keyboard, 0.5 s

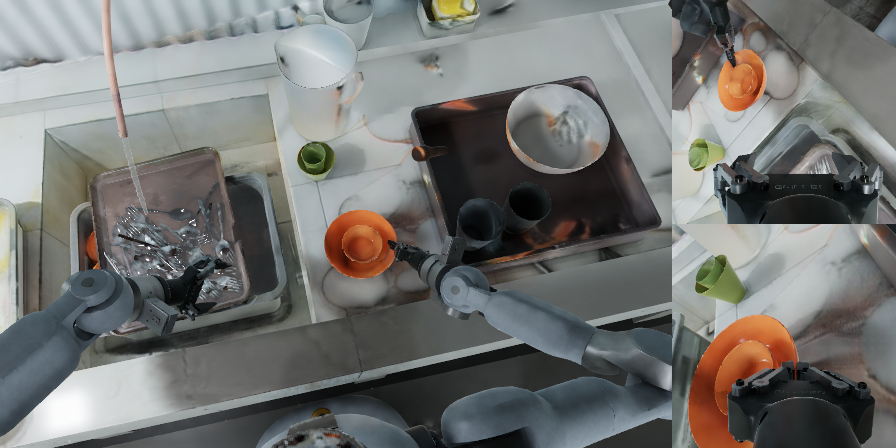R 139 1190 444, -41 68 60, 85 52 -1, 3. L -234 1004 280, 47 82 33, -39 53 -75, 90. Camera 1253, 0 92 38, 100 0 0

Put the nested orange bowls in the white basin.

R> r105 x3
